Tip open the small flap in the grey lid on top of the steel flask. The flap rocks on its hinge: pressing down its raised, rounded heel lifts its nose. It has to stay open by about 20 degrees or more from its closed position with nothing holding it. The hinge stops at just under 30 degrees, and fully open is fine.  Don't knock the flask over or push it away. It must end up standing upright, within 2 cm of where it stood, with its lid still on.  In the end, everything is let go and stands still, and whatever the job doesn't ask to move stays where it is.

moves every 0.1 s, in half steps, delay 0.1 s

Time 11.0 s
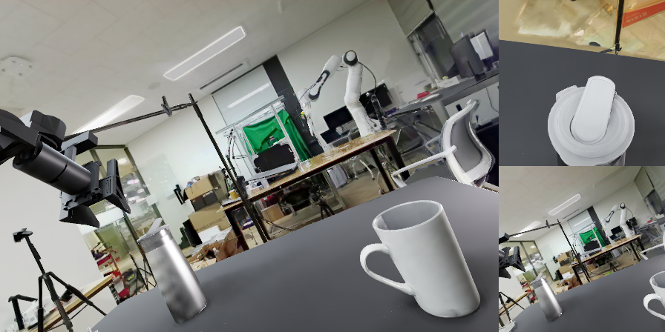C500 R420491390501558582600504497074

R501514506
R501512506
R501510506
R500508506
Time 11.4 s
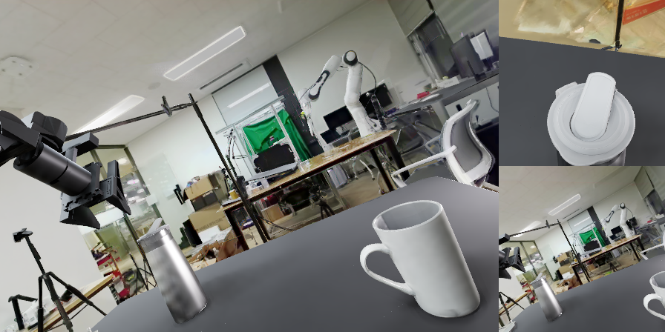C500 R420492390501559581600504497074

R501506506
R501506506
R500506506
R500506506
R501504506
R499500504
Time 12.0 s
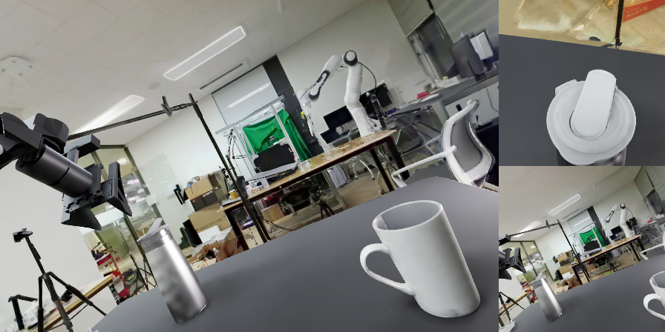C500 R420493390501559580600504497074

R500496502
R500494502
R500492502
R499492502
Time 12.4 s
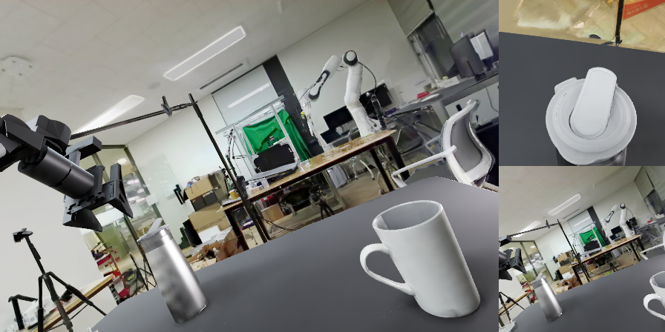C500 R420494390501560580600504497074

R500494502
R500492502
R500494502
R500494502
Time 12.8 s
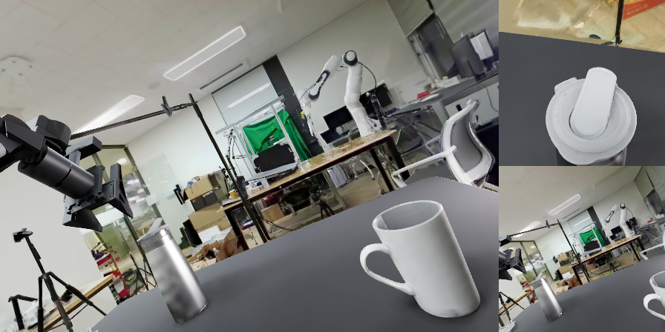C500 R420494390501560580600504497074

R500494502
R500494502
R500494502
R500494502
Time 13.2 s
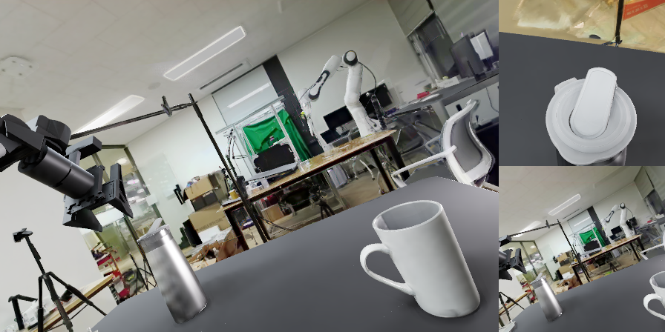C500 R420494390501560580600504497074

R500494500
R500494500
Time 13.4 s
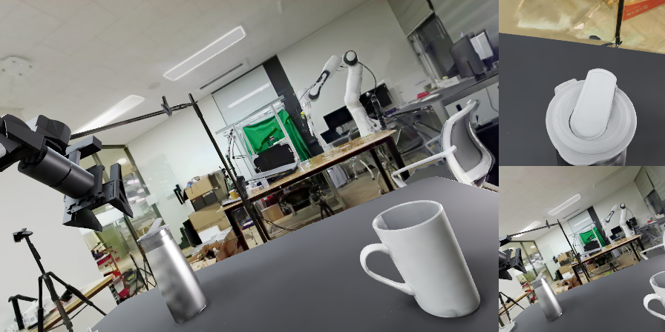C500 R420494390501560580600504497074

done
